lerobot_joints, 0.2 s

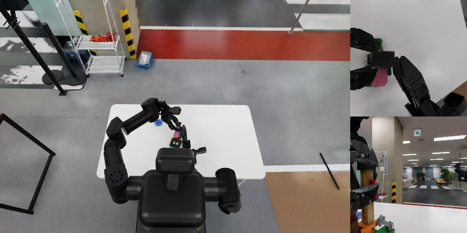R joints 1 -19 49 -107 -99 -44 2, 494 -59 184, 99 14 0, 0 -1 -100, 39. L joints -75 23 -81 -73 17 24 -69, 512 -15 152, -13 -47 -87, -95 30 -2, 28. Camera -189 -4 1384, 54 0 -84, 1 -100 1
{"right_j1.pos": 0.7, "right_j2.pos": -19.2, "right_j3.pos": 49.4, "right_j4.pos": -107.0, "right_j5.pos": -99.1, "right_j6.pos": -43.8, "right_j7.pos": 2.1, "right_grip.pos": 41, "left_j1.pos": -74.6, "left_j2.pos": 23.0, "left_j3.pos": -81.1, "left_j4.pos": -72.5, "left_j5.pos": 17.0, "left_j6.pos": 24.1, "left_j7.pos": -68.6, "left_grip.pos": 29}

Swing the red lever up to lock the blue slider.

{"right_j1.pos": 1.2, "right_j2.pos": -20.1, "right_j3.pos": 48.9, "right_j4.pos": -107.8, "right_j5.pos": -99.7, "right_j6.pos": -43.4, "right_j7.pos": 2.7, "right_grip.pos": 41, "left_j1.pos": -74.6, "left_j2.pos": 22.9, "left_j3.pos": -81.1, "left_j4.pos": -72.5, "left_j5.pos": 17.0, "left_j6.pos": 24.1, "left_j7.pos": -68.7, "left_grip.pos": 0}
